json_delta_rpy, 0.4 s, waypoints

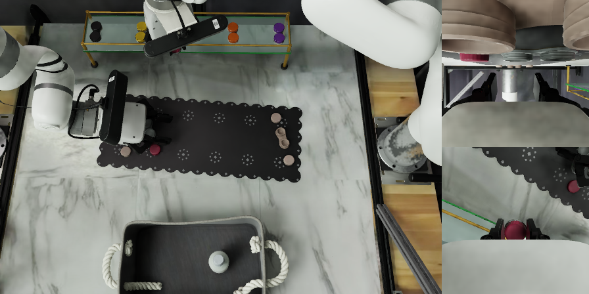R 206 37 165, -1 -1 -100, -44 90 -1, 27. L 40 62 39, -1 -94 -34, 100 -1 -1, 52. Camera -340 -81 978, 34 1 -94, 1 -100 -1

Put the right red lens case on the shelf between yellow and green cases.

{"right": {"position": {"x": 72.4, "y": 39.1, "z": -18.8}, "rotation": {"roll": 0.5, "pitch": -0.2, "yaw": -26.6}, "grip": 0.24}, "left": {"position": {"x": -0.1, "y": 0.1, "z": -0.1}}}
